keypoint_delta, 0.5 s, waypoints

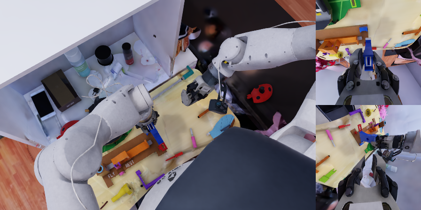R 103 898 291, -61 64 -47, -74 -68 3, 18. L -30 1002 231, 17 98 -7, 86 -11 50, 26. Camera 1150, 0 95 30, 100 0 0

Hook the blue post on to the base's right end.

R500500500503503501496497501 L509529503455507474501497498
